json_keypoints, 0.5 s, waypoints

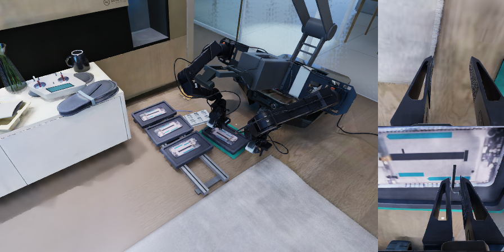R 127 -99 65, -8 -1 -100, 9 -100 0, 11. L 137 179 87, 0 0 -100, 6 -100 0, 33. Camera 964 611 1024, -48 -58 -66, -77 64 0
{"right": {"points": [136.7, -98.0, 185.0, 125.8, -84.1, 65.4, 128.5, -114.5, 65.5]}, "left": {"points": [136.8, 179.0, 207.4, 138.4, 152.3, 87.4, 135.0, 205.5, 87.4]}}

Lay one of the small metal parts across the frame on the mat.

{"right": {"points": [137.0, -77.1, 184.4, 126.9, -68.0, 64.8, 129.4, -87.8, 64.7]}, "left": {"points": [136.7, 179.0, 207.4, 138.4, 152.1, 87.4, 134.9, 205.6, 87.3]}}
